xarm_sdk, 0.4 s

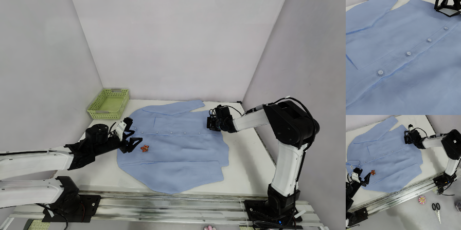R 468 -271 38, 77 -7 -63, 7 100 -1, 93. L 258 183 135, 67 -65 -36, -68 -73 3, 64. Camera -172 4 652, 75 1 -66, 2 -100 2
right.set_servo_cartesian([468.3, -271.2, 38.3, -178.8, 50.6, 176.6])
right.set_gripper_position(840)
left.set_servo_cartesian([258.3, 183.3, 134.6, 174.9, -68.6, -38.5])
left.set_gripper_position(582)

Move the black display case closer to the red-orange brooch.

right.set_servo_cartesian([474.9, -271.1, 22.1, -179.4, 51.1, 176.5])
right.set_gripper_position(850)
left.set_servo_cartesian([258.4, 183.2, 134.6, 175.1, -68.6, -38.6])
left.set_gripper_position(578)
